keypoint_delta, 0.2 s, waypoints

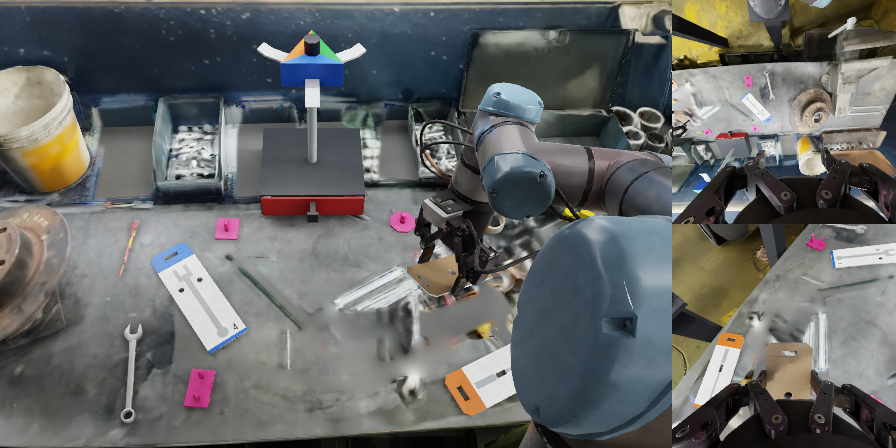R 194 778 474, -16 95 -26, -60 12 79, 70. L -375 432 357, -1 89 45, -100 0 -1, 88. Camera 847, 3 81 59, 100 -3 0

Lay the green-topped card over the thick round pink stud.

R522487475456484486464477468
